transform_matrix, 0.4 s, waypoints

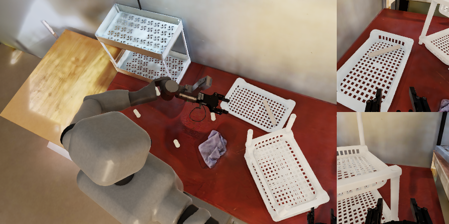R 282 -518 125, 91 40 -9, 41 -91 0, 51. L 485 -23 90, 35 -83 -44, -91 -42 7, 51. Camera 0 -347 1240, 25 41 -88, 57 -80 -20
right matrix: 0.084 0.406 0.910 0.282 0.037 -0.914 0.404 -0.518 0.996 0.000 -0.092 0.125; gripper: 0.051
left matrix: 0.241 -0.905 0.350 0.485 -0.373 -0.419 -0.828 -0.023 0.896 0.069 -0.439 0.090; gripper: 0.051

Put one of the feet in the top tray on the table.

right matrix: 0.083 0.404 0.911 0.282 0.037 -0.915 0.402 -0.519 0.996 0.000 -0.091 0.125; gripper: 0.052
left matrix: 0.193 -0.921 0.337 0.438 -0.462 -0.388 -0.797 0.021 0.865 -0.002 -0.501 0.088; gripper: 0.052
